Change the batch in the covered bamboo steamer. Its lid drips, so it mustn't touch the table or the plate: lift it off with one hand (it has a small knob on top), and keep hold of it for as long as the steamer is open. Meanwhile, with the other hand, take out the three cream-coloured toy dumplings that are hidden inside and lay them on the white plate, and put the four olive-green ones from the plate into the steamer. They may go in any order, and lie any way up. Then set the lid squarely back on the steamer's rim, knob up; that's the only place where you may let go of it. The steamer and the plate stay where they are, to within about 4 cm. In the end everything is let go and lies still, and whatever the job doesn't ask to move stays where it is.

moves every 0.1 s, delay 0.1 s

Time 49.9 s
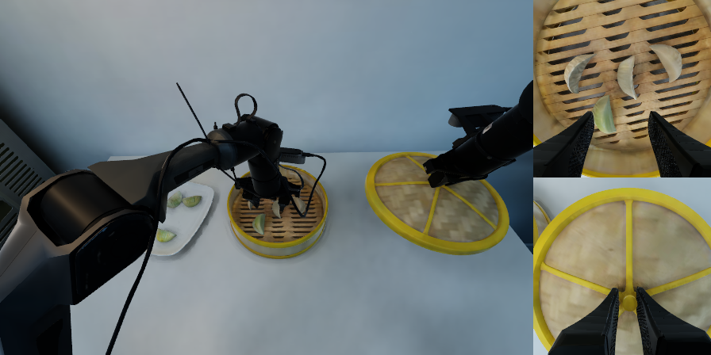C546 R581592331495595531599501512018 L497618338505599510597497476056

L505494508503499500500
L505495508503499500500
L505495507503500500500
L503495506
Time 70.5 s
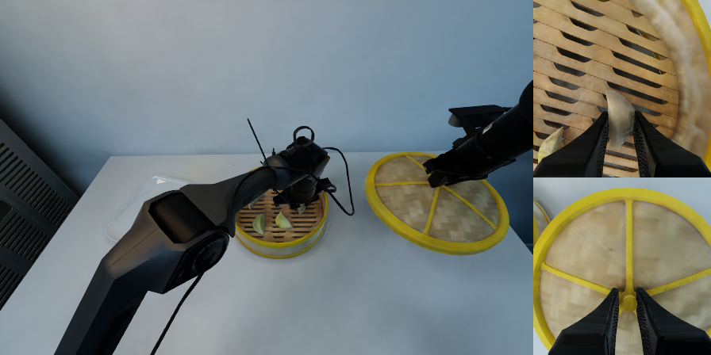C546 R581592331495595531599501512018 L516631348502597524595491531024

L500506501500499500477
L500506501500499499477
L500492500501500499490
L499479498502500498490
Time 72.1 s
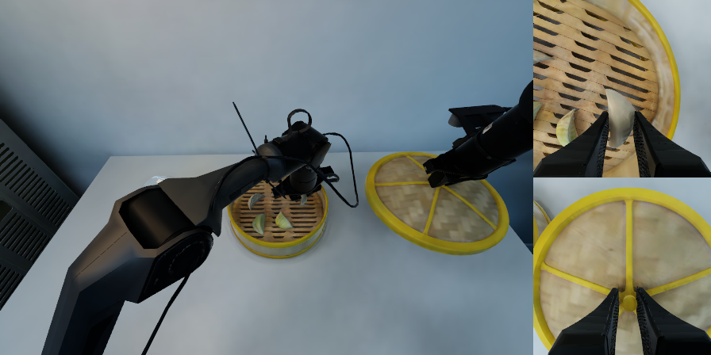C546 R581592331495595531599501512018 L516619346505596528594486531024

hold
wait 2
L493493499499502500490
L485486497499505501490
L474487496498512504490
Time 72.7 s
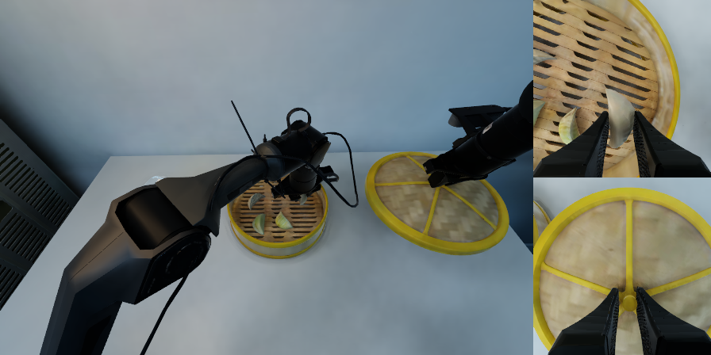C546 R581592331495595531599501512018 L515617345505596528595487529024

L465491497497517505490
L459497498497520506490
L459500499497522506490
L461500500497523505490
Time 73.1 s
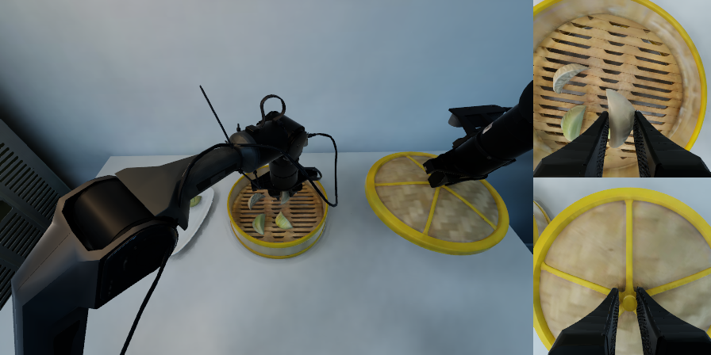C546 R581592331495595531599501512018 L503615344503597524599494512024

L462499500497523504490
L462499500498523504490
L462499500498523503490
L462500500498523503490
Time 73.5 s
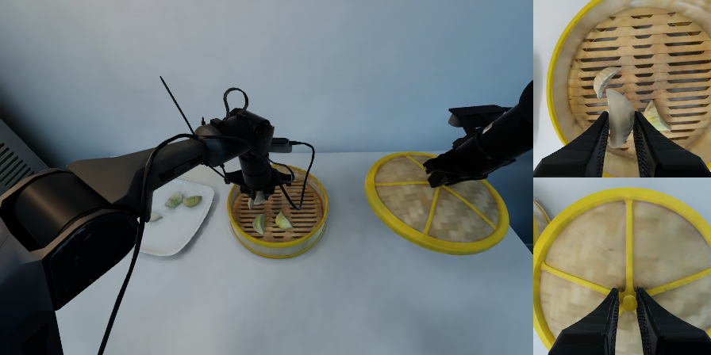C546 R581592331495595531599501512018 L489614342501598519599501487024

L462500500497523503490
L461500500497523503490
L461500499497524503490
L461500498497524503490
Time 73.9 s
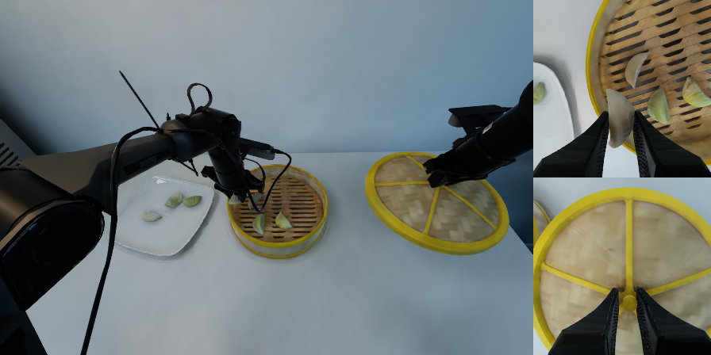C546 R581592331495595531599501512018 L476614342501599515592505461024

L461500497496523503490
L461501497496523502490
L460501496495523502490
L460502496495523502490
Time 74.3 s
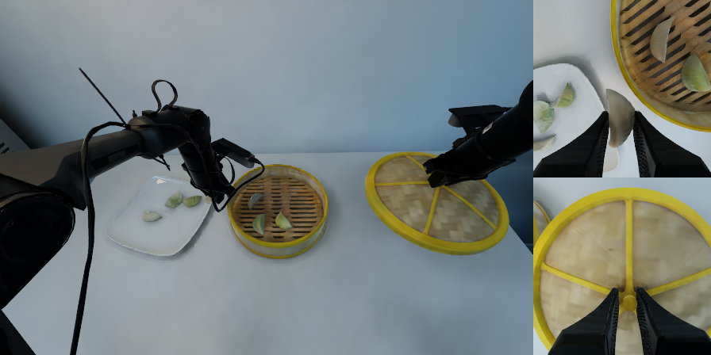C546 R581592331495595531599501512018 L462614341500599511578507438024

L460503496495524502490
L461507496495524501490
L462511495495524501490
L465518495495523500490
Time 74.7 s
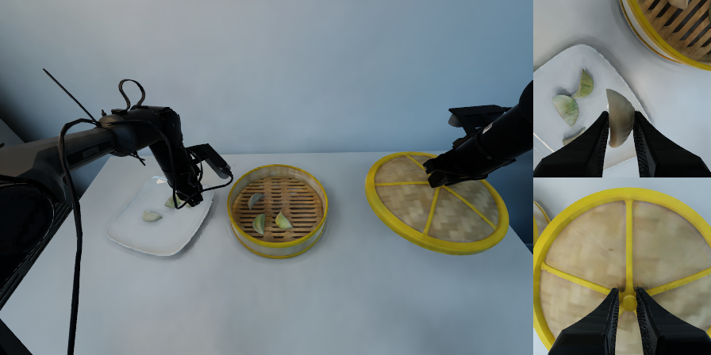C546 R581592331495595531599501512018 L446615340499600506556505417024

L468524496495523500490
L475533498495523500490
L481540499495523500490
L489542500497518499490
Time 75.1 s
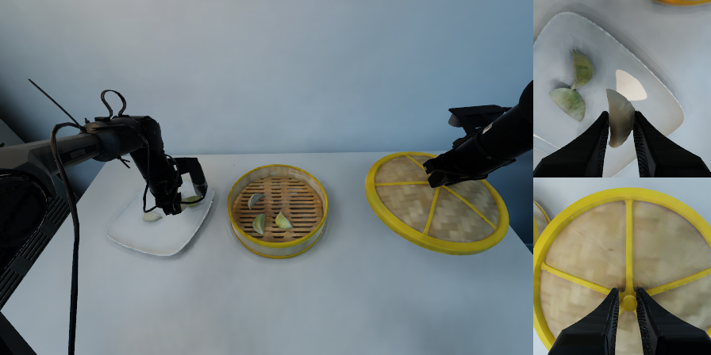C546 R581592331495595531599501512018 L437621338498600501535501407024

L493541501498512499490
L496535502499506499490
L498530502
L499521501499500498517
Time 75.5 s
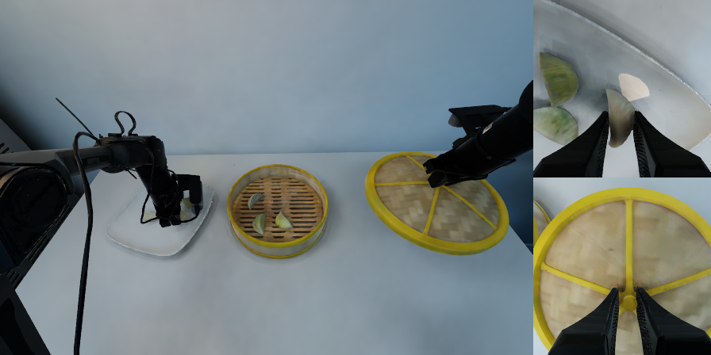C546 R581592331495595531599501512018 L435632338498600499522499402024

L500513501499499498517
L500508500499499498512
L500507500
L500507500
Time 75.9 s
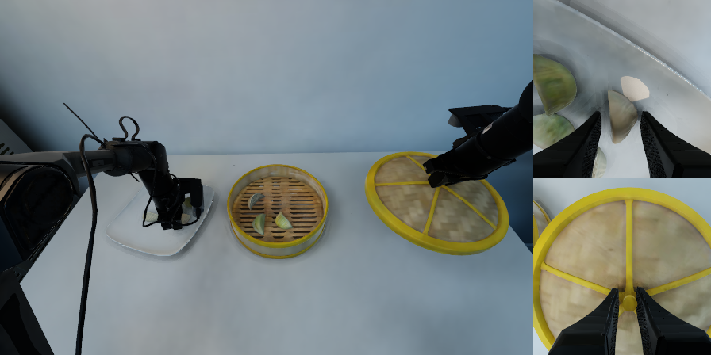C546 R581592331495595531599501512018 L435634338498600500521500402040

L500507500
L501494501
L501480502
L503470509502498499500
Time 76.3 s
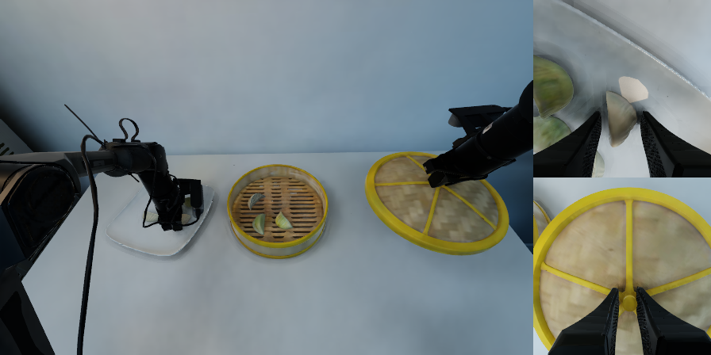C546 R581592331495595531599501512018 L435635338499600498522498402040

L506463516503497498500
L508466522505496497506
L508473523504495497506
L508480520504495497500
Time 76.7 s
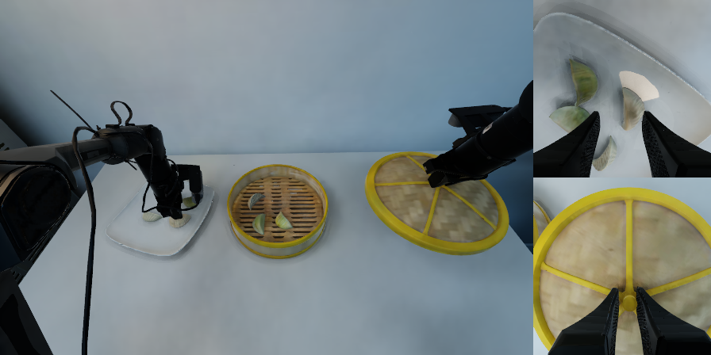C546 R581592331495595531599501512018 L436625344502600502524502403045

L506487513502496498500
L505493510501497498500
L505495510
L505495510501498498500
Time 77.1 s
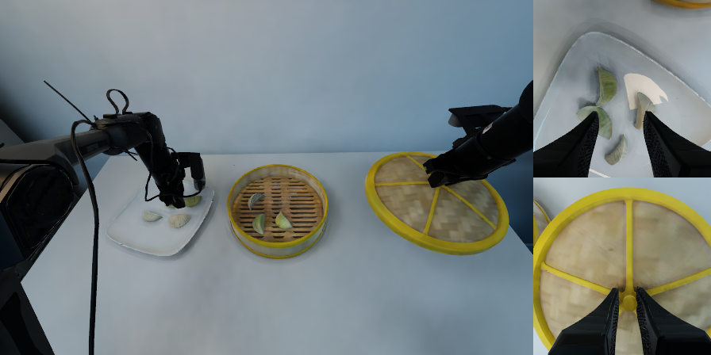C546 R581592331495595531599501512018 L438622348503600505527504404045

L505495509
L506495509501498498500
L505495509
L505495508500498499500
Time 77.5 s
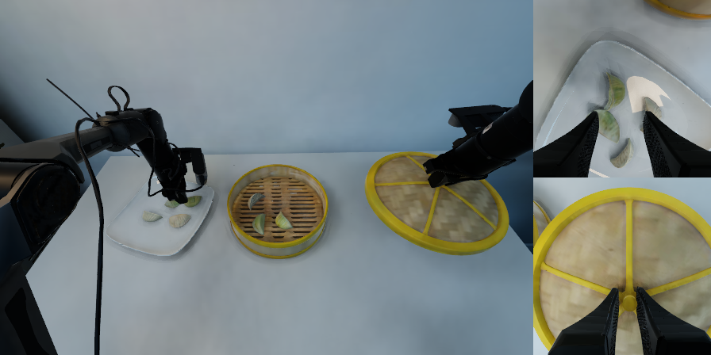C546 R581592331495595531599501512018 L439622351505600506528505404045

L504496505
L504497503
L503497501
L503497501
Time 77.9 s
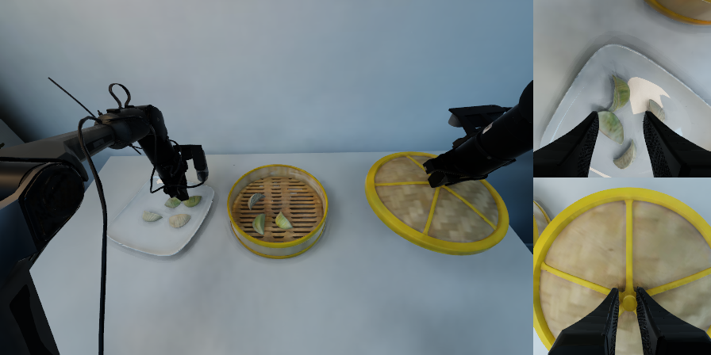C546 R581592331495595531599501512018 L439621353505600506529504404045

L503497501
L503497501
L502498501
hold
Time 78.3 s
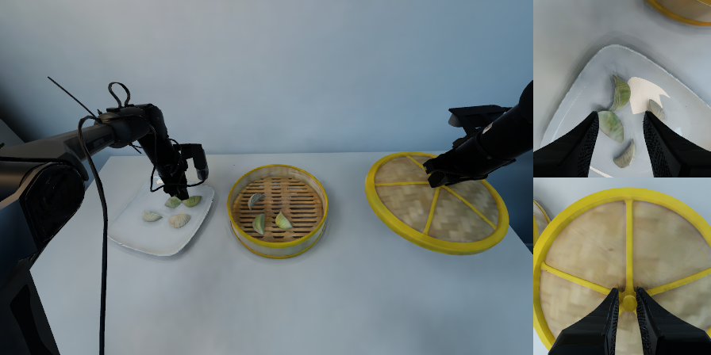C546 R581592331495595531599501512018 L439620353505600506530504405045

hold
hold
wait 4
L501513501498501502500
L501527502496503504500
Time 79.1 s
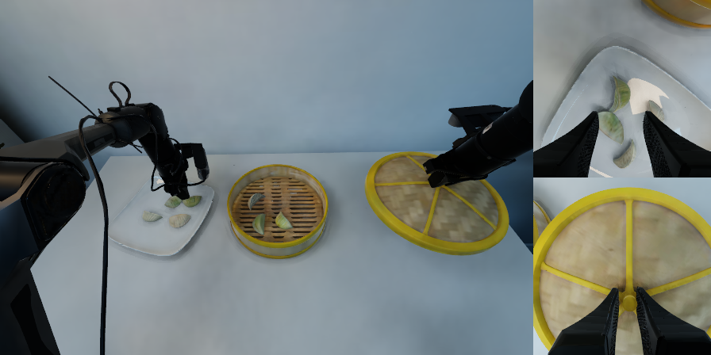C546 R581592331495595531599501512018 L440621353505600505530504405045

L501537502494505505500
L498540503495506506500
L497534503497504505500
L496529504500503503500
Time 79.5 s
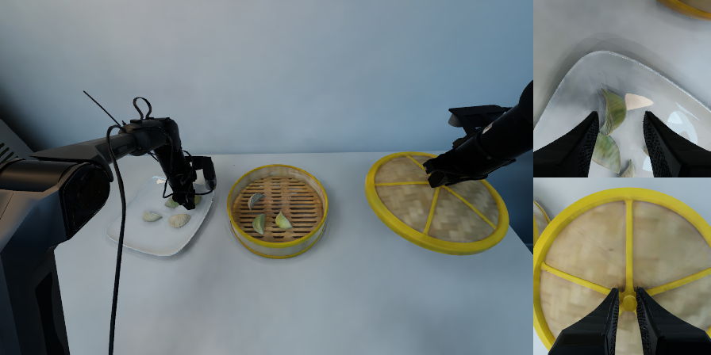C546 R581592331495595531599501512018 L441633352502600497526496404045

L496517504502502502500
L497509503502502502500
L497509502501501502460
L497509500501501502460
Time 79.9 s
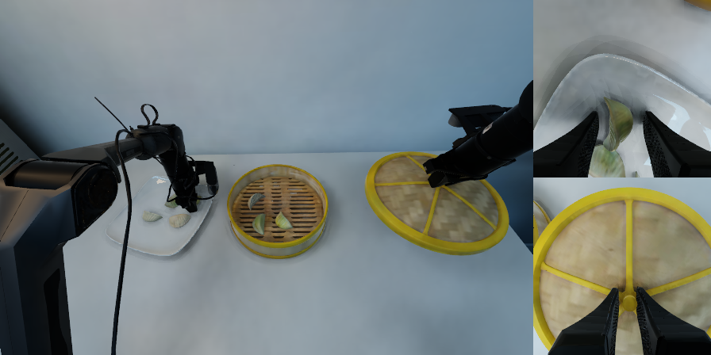C546 R581592331495595531599501512018 L441636354501600498526498403038

L497508498499501501471
L497508497499501501473
L497508496498501501473
L497507496498501501473
L498494496500501501490
L498481496502501501490
L498468496503501500490
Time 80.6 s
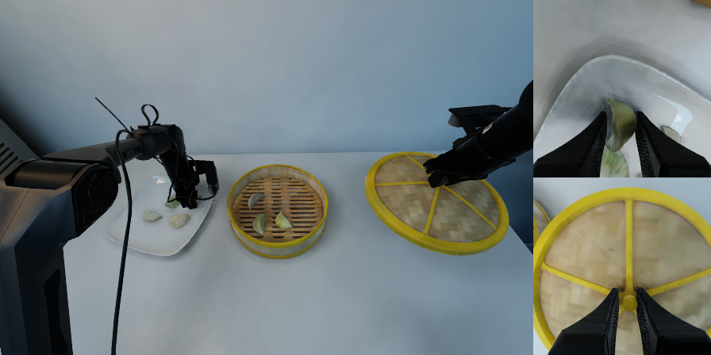C546 R581592331495595531599501512018 L441636354500600500525500403028

L498455499505500500490
L499460502505500500490
L499472502504500500490
L498482503503500500490
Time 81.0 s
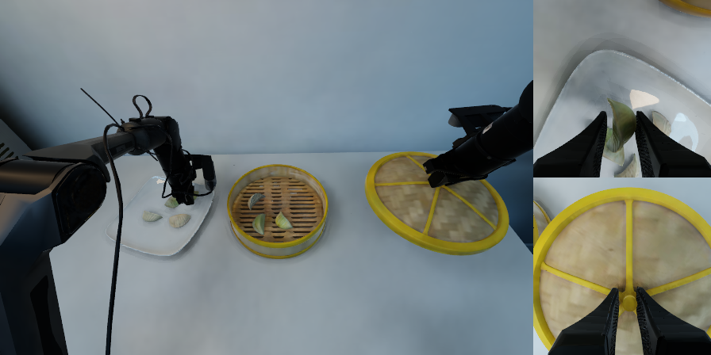C546 R581592331495595531599501512018 L440629353500600501525501403028

L498484504503500500490
L498484504503500500490
L499484504503500500490
L499487504503500500490
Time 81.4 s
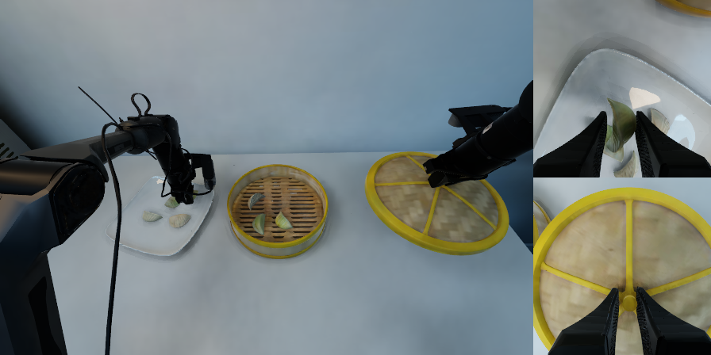C546 R581592331495595531599501512018 L440627353500600502524502403028

L499491503
L500496502
hold
hold
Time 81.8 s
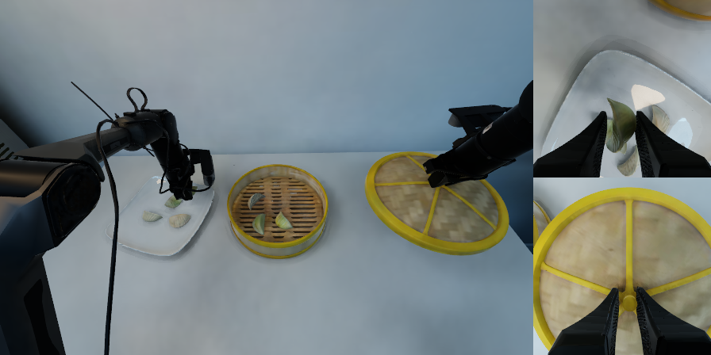C546 R581592331495595531599501512018 L441625354500600504524504403028

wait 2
L503489500502500499490
L505477499505500499490
L517473499505497498490
L527477498504494497490
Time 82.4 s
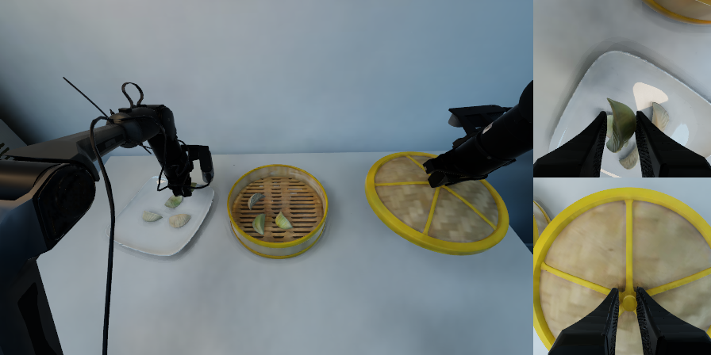C546 R581592331495595531599501512018 L441620354500600508524507403028

L537487496501492496490
L542491497500491496490
L544494497501490495490
L545497497501490494490
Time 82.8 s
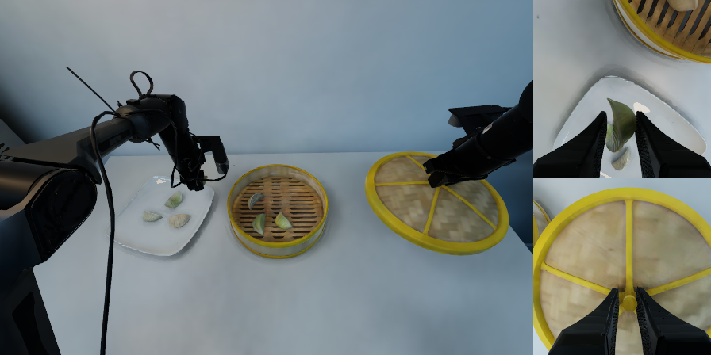C546 R581592331495595531599501512018 L452615354502599511532510406028

L545500498501490494490
L545500499501490494490
L545502499500489494490
L546505499499489494490
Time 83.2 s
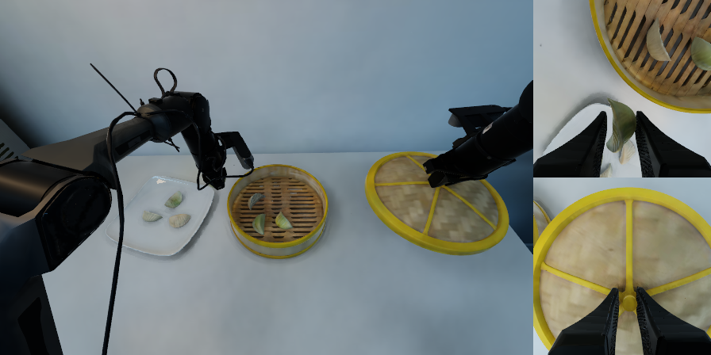C546 R581592331495595531599501512018 L466613353505599513541510409028

L545507499499490494490
L545508498498490494490
L545509498498490494490
L545510497498490494490
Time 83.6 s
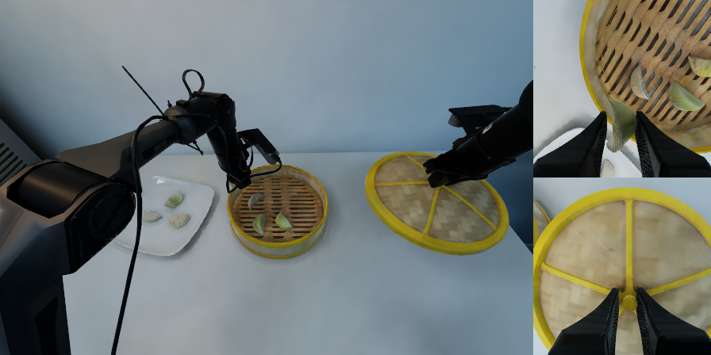C546 R581592331495595531599501512018 L481613353509599515552508415028

L544515497498490494490
L543518498498490495490
L539525499497489495490
L536530501497489495490
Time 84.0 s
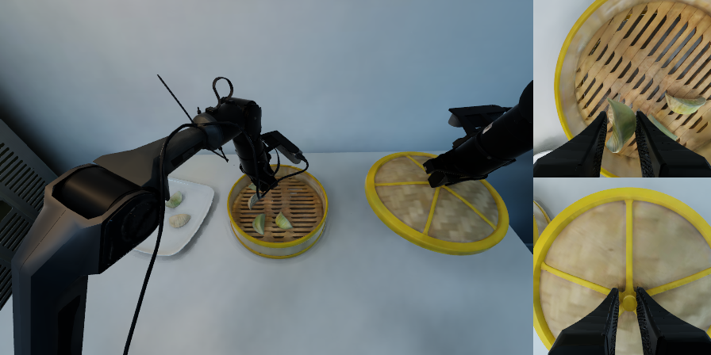C546 R581592331495595531599501512018 L493616352511598514559505420028

L527535502497492497490
L520537502496494499490
L513532502497497500490
L508527502497498500490
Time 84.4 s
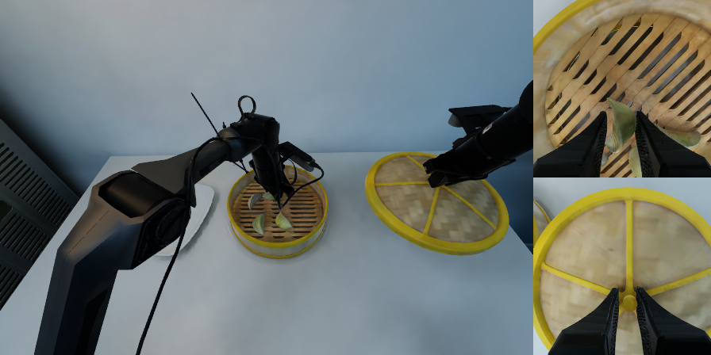C546 R581592331495595531599501512018 L500626352511599511565501424028

L506518502498499499516
L505510502500499499516
L504506501500499498513
L504505501
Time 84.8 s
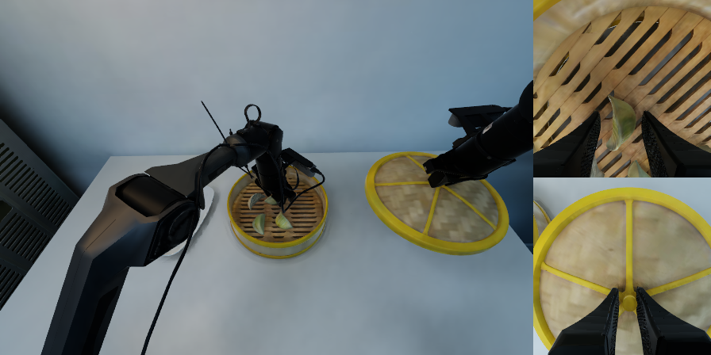C546 R581592331495595531599501512018 L501630353510599509566501425042

L504505501
L504506500
L503505500
L500493498
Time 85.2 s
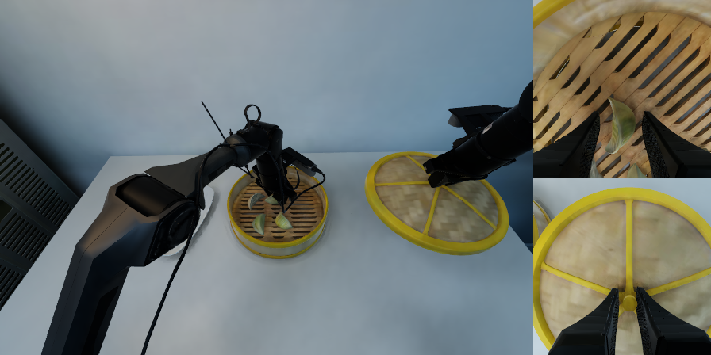C546 R581592331495595531599501512018 L502631353511599510566500425043

L497480497501499499500
L488471494503495502500
L481464491504491505500
L474469490505489508500
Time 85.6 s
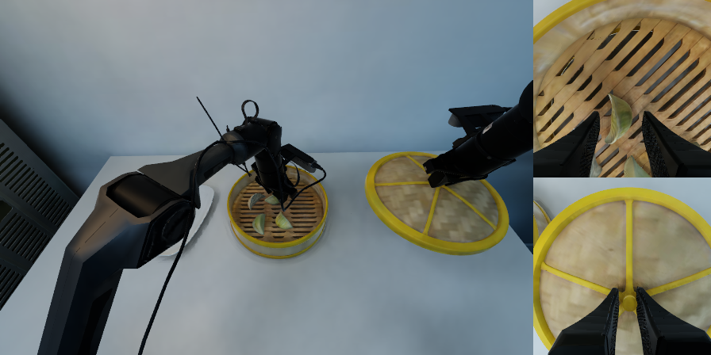C546 R581592331495595531599501512018 L501626352512599512569501427043

L473477490505490509500
L475484490504491509500
L482489493503494506500
L485491495503495505494
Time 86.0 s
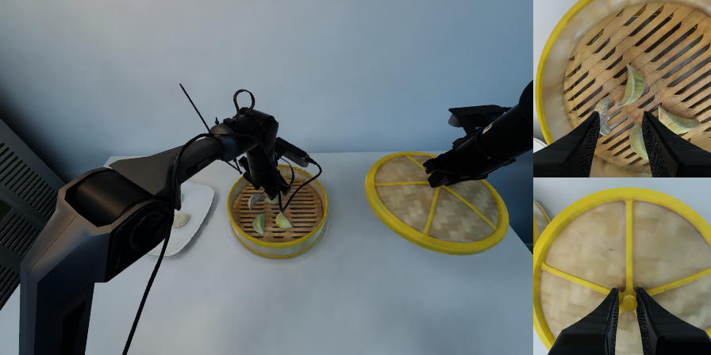C546 R581592331495595531599501512018 L494619349502598517576510436043

L486492496503496505494
L487492497503497504500
L488492497503497504500
L489492497503497503500
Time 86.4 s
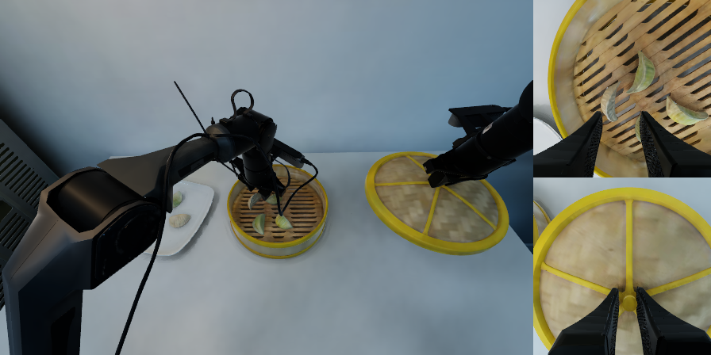C546 R581592331495595531599501512018 L490618348497598519578514440038

L490493498503497503500
L490493498503497503500
L492493499502498503500
L495494499502499502500
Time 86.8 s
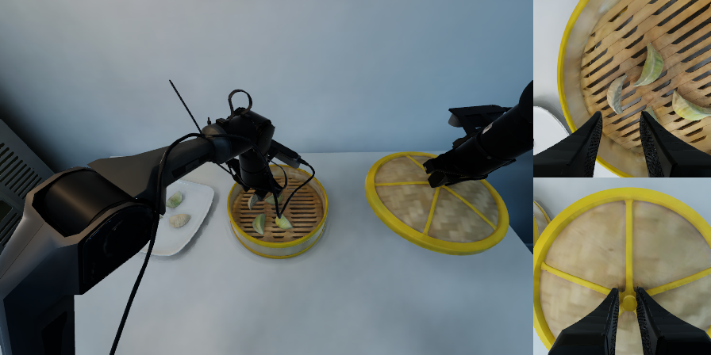C546 R581592331495595531599501512018 L487617347494598520581517443038

L496495500
L497495499
L497495500
L497495500
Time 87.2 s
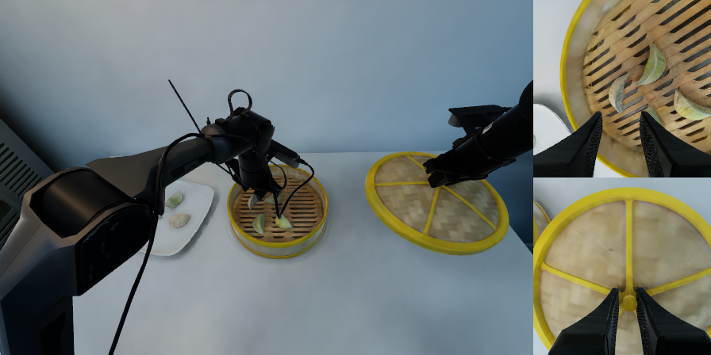C546 R581592331495595531599501512018 L487617347493598520581517444038

L498496500
L498498499
hold
hold
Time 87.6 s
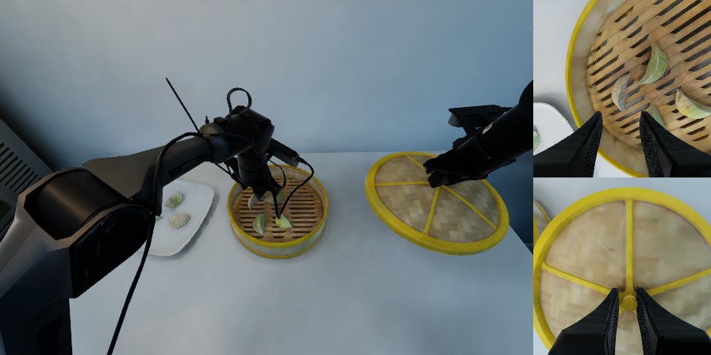C546 R581592331495595531599501512018 L486615347493597522580519443038

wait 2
L499512504498500502500
L498524509496500503500
L497535511494499503505
L495542511493499504505
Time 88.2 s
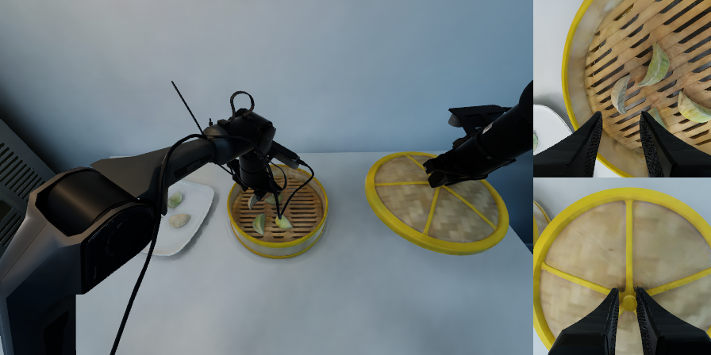C546 R581592331495595531599501512018 L486619348491598520580519443039

L494538509494499503500
L494533508495500502500
L497520506497500501500
L499510505
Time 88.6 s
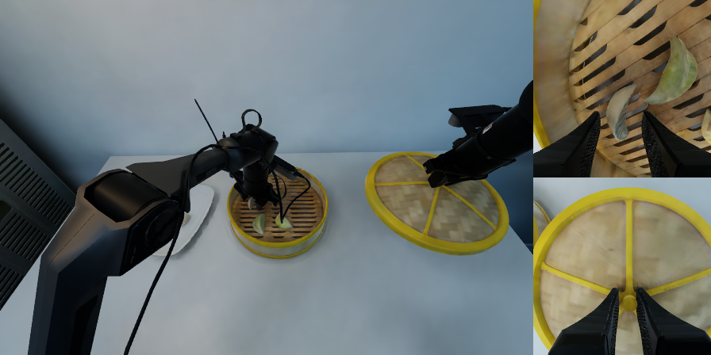C546 R581592331495595531599501512018 L485630350487598514580519443042

L499507505499500499460
L499507504499500499460
L499506504499500499474
L499506503499499499479
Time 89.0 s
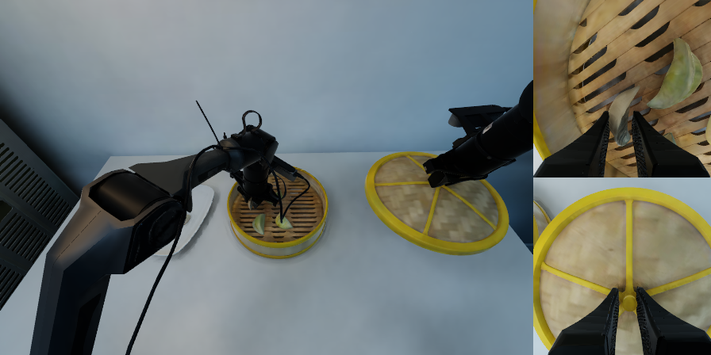C546 R581592331495595531599501512018 L485631350487598514579519442022

L499505503499499499479
L499505501499500500479
L500491500502500499490
L501478498504500498490
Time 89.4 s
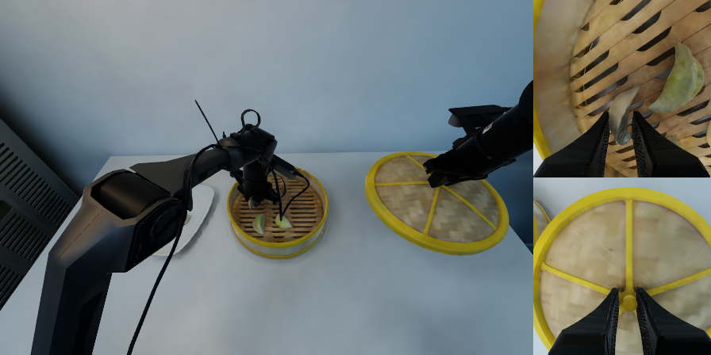C546 R581592331495595531599501512018 L485631351488598513580518442022

L501465497507501497490
L502453497509501495490
L503462498507500496490
L503476498505500498490
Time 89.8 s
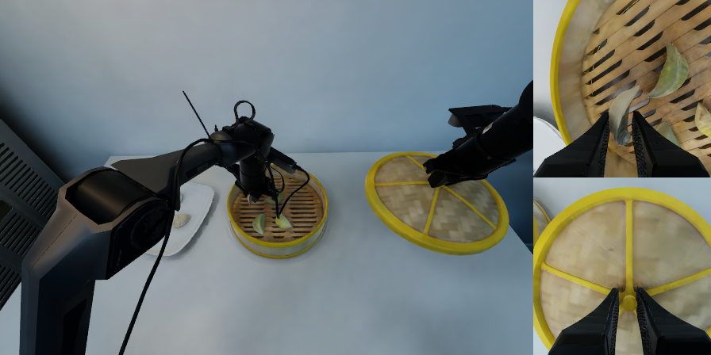C546 R581592331495595531599501512018 L485623351491598518580518443022

L502488498
L501492497
L501491498
L501491498
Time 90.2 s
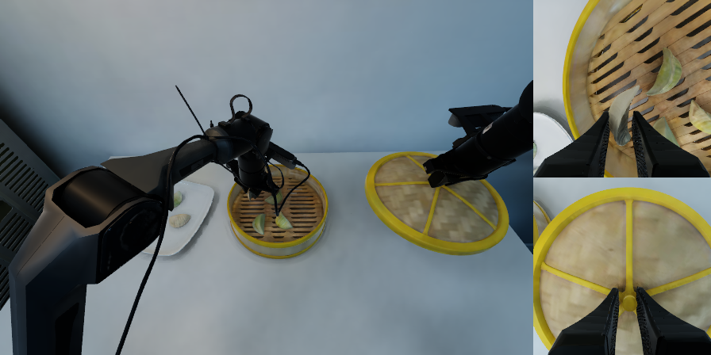C546 R581592331495595531599501512018 L485621351492598520580518443022

L501492499
L501495499
L501498499
hold
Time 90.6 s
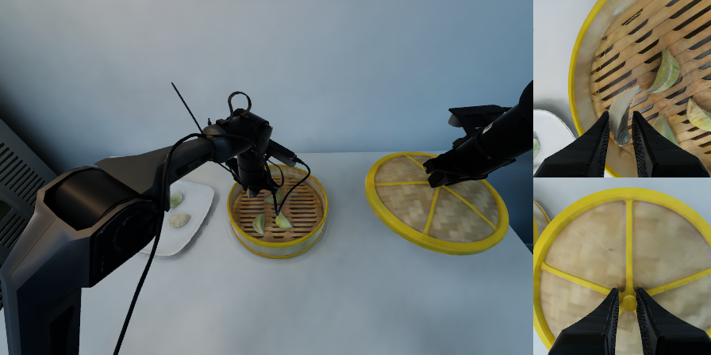C546 R581592331495595531599501512018 L485619350492597521581519444022

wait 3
L493492499
L487484499
L474484501498499499490
L463489502497497498490
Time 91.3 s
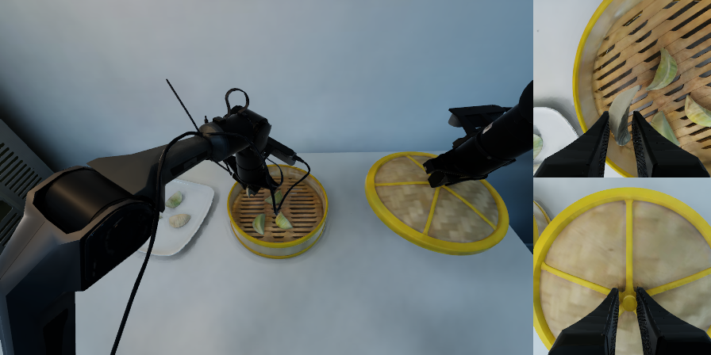C546 R581592331495595531599501512018 L484616350493597523581519444022

L456496502496496498490
L456500502495495498490
L458501503496496497490
L459500504496496497490
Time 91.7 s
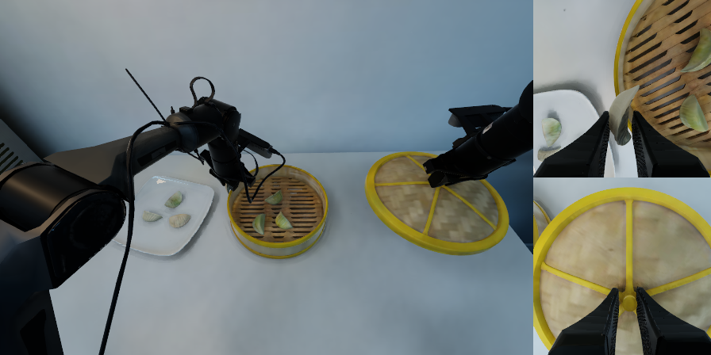C546 R581592331495595531599501512018 L470613351492598519583517447022

L459500503497496497490
L459500504497496496490
L459501504497496496490
L460501504497497496490
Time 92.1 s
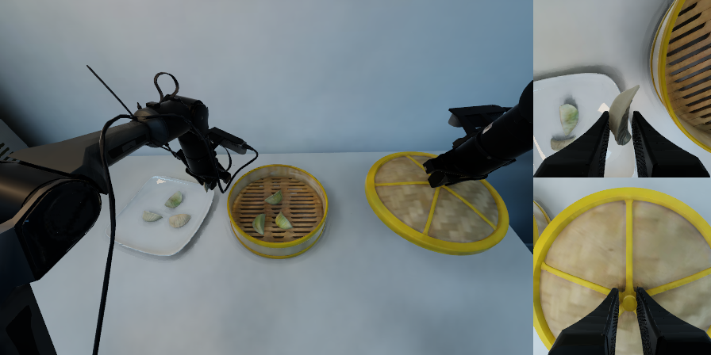C546 R581592331495595531599501512018 L456613353494599515586513451022

L460500504497497497490
L460500503497497497490
L459500502497496497490
L459500503498496496490
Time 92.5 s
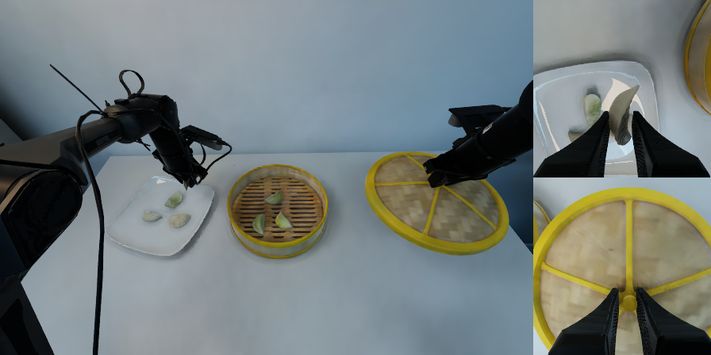C546 R581592331495595531599501512018 L440613355496599514589510455022

L459502503498496496490
L460503504498496496490
L461508504497496497490
L462513504497496497490
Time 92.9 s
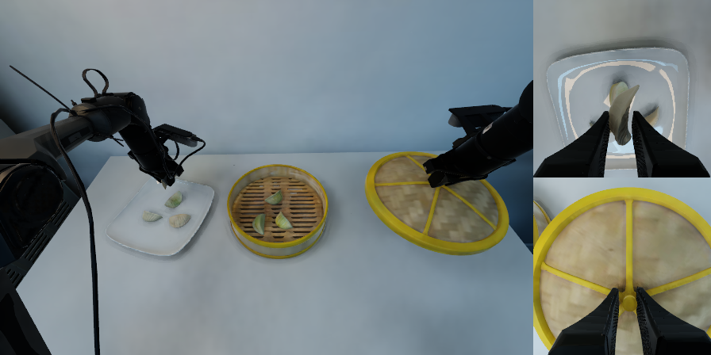C546 R581592331495595531599501512018 L426613356497599513591508460022

L465521504496496497490
L467526504495496496490
L474533504494497496490
L480538504494496496490
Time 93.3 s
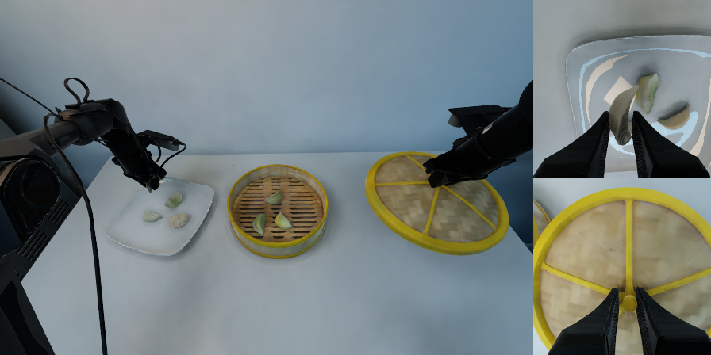C546 R581592331495595531599501512018 L416619357498600509593505464022

L488539503495497496490
L493538503497498497490
L496531504
L498527503
